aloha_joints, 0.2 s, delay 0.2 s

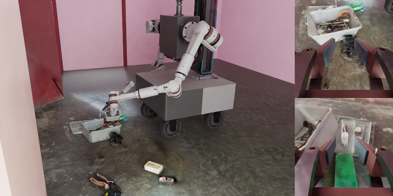R joints 88 -78 -100 -77 29 19 -20, 549 -270 117, 81 19 -56, 23 -97 0, 39. L joints -125 -76 138 -55 -85 66 88, 605 131 189, -13 -73 -67, -99 17 1, 40. Torso joints 31. Base. Camera 1013 1709 955, -37 -87 -34, -92 39 0
[-2.176, -1.333, 2.409, -0.966, -1.482, 1.159, 1.543, 0.51, 1.540, -1.361, -1.740, -1.352, 0.510, 0.328, -0.351, 0.50, 0.031, 0.000, 0.000, 0.000]

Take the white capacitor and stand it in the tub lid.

[-2.176, -1.333, 2.409, -0.966, -1.482, 1.159, 1.543, 0.53, 1.518, -1.362, -1.726, -1.389, 0.503, 0.344, -0.351, 0.52, 0.031, 0.000, 0.000, 0.000]
